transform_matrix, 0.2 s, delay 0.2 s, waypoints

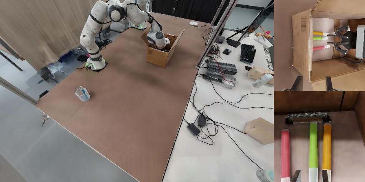R 555 -33 62, 2 56 -83, 100 -3 0, 33. L 525 222 385, 1 -53 -85, 2 -85 53, 34. Camera 846 -1152 849, -29 50 -82, 87 49 -1
right matrix: 0.024 1.000 0.019 0.555 0.829 -0.031 0.558 -0.033 0.559 0.002 -0.829 0.062; gripper: 0.033
left matrix: 1.000 0.018 0.011 0.525 0.021 -0.849 -0.528 0.222 0.000 0.528 -0.849 0.385; gripper: 0.034

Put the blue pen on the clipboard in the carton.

right matrix: 0.023 1.000 0.020 0.555 0.831 -0.030 0.555 -0.040 0.556 0.004 -0.831 0.149
left matrix: 1.000 0.017 0.013 0.525 0.022 -0.845 -0.534 0.223 0.002 0.534 -0.845 0.385; gripper: 0.035
